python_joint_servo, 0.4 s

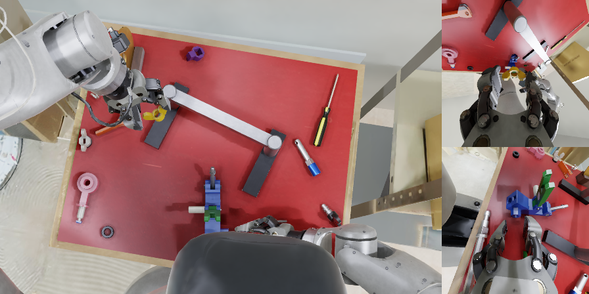R joints -59 -32 13 -112 -83 -23 -3, 201 -12 38, 1 87 -50, 96 13 26, 35. L joints -35 -47 49 -91 -81 35 -47, 407 183 200, -13 -41 -90, 47 -83 30, 48. Camera 179 26 1255, 16 2 -99, 13 -99 0
right.servo_j([-1.038, -0.566, 0.235, -1.963, -1.449, -0.398, -0.056])
right.gripper.move(0.035)
left.servo_j([-0.610, -0.825, 0.848, -1.592, -1.408, 0.605, -0.821])
left.gripper.move(0.048)

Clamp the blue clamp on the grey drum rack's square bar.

right.servo_j([-1.039, -0.584, 0.234, -1.952, -1.452, -0.396, -0.050])
right.gripper.move(0.036)
left.servo_j([-0.610, -0.827, 0.849, -1.584, -1.405, 0.602, -0.827])
left.gripper.move(0.004)
